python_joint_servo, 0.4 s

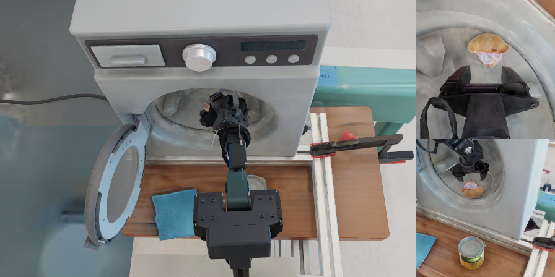R joints 4 18 20 42 21 -64, 409 64 169, 54 26 -80, -52 85 -8, 49. Camera 0 -1 923, 41 10 -91, 5 -99 -9
arm.servo_j([0.076, 0.310, 0.343, 0.726, 0.371, -1.119])
arm.gripper.move(0.049)

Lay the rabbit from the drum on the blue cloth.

arm.servo_j([0.089, 0.368, 0.342, 0.819, 0.318, -1.224])
arm.gripper.move(0.048)
